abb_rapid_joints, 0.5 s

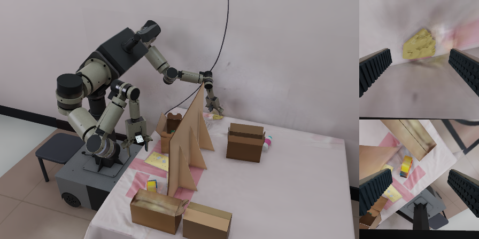R joints -148 -61 47 105 88 -132 -65, 329 -438 382, -1 -1 -100, -69 -72 2, 76. L joints -6 102 36 42 67 -62 -57, 474 501 55, 12 39 -91, -95 31 1, 76. Camera 886 -1413 1325, -28 78 -56, 94 34 0
T_ROB_R: MoveAbsJ [-147.7,-61.5,46.7,105.2,88.2,-132.5,-65.1], vmax, fine, tool0;
T_ROB_R: g_MoveTo 75.6;
T_ROB_L: MoveAbsJ [-5.5,102.1,36.1,42.3,66.5,-62.0,-56.8], vmax, fine, tool0;
T_ROB_L: g_MoveTo 75.6;

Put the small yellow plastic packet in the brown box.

T_ROB_L: MoveAbsJ [-6.6,96.8,35.3,30.8,68.7,-57.2,-63.5], vmax, fine, tool0;
T_ROB_L: g_MoveTo 75.2;
